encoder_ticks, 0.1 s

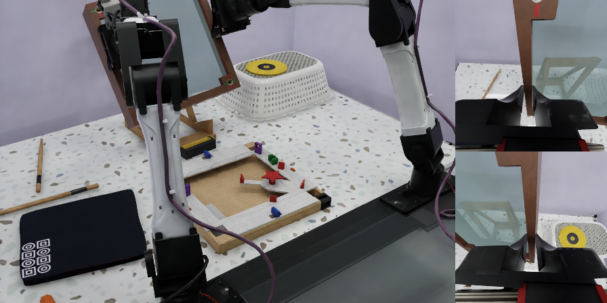R joints 22 113 106 -18 16 6, 554 -140 255, 91 5 -41, 6 -100 2, 19. L joints -22 118 105 -12 -20 -12, 574 136 222, 92 1 -40, 3 -100 5, 19. Camera -515 570 654, 71 -49 -51, -57 -82 0
2296,3330,3253,1843,2233,2118,19,1796,3388,3245,1909,1819,1908,19

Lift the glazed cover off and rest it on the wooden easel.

2286,3415,3279,1883,2208,2133,0,1804,3433,3264,1869,1801,1910,0
